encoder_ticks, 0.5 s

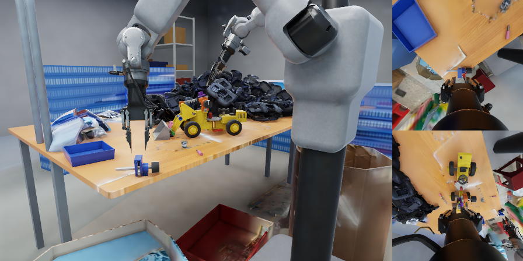R joints 88 66 -127 98 -64 24 28, 539 -71 236, 30 43 -85, -83 55 -2, 16. L joints 98 73 -8 -101 -100 25 40, 337 467 83, -20 16 -97, -62 -79 0, 36. Camera -249 853 295, 67 -71 -23, -73 -68 0
3045,2800,601,3165,1325,2319,2364,16,3158,2882,1957,897,910,2336,2499,36

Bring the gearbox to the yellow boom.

3045,2800,601,3165,1325,2319,2364,15,3178,2871,1957,897,904,2331,2476,37
